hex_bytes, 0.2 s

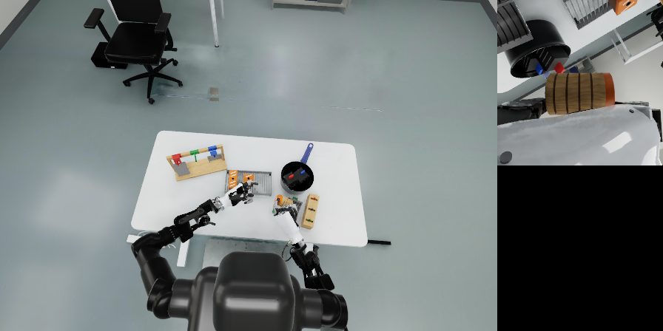R 176 972 291, 2 45 90, -85 -46 25, 66, tips -52 94 196, -53 191 182, -63 128 153, -84 130 144, -104 131 134. L 44 950 342, 74 -67 10, 31 46 83, 65, tips 39 110 194, 40 195 190, 56 130 159, 76 134 150, 96 137 141. Camera 1147, 2 90 43, 100 -2 0

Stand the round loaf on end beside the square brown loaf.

7B88547D57AA7D9840C8280080080080080080080080080080080080080080080081F7CB8738A395490842A800800800800800800800800800800800800800800800
